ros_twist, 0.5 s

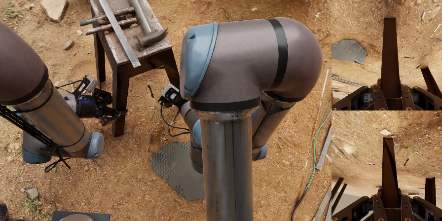R 523 3 -249, 79 30 -53, -44 88 -15, 39. L 425 190 -240, 30 -72 -62, 90 42 -5, 38. Camera 80 3 529, 40 4 -92, 5 -100 -2

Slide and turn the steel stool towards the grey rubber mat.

right_twist: {linear: {x: 0.014, y: 0.000, z: 0.014}, angular: {x: -0.04, y: 0.04, z: 0.03}}
right_gripper: {position: 0.000}
left_twist: {linear: {x: 0.002, y: -0.004, z: 0.011}, angular: {x: -0.03, y: 0.05, z: 0.03}}
left_gripper: {position: 0.000}
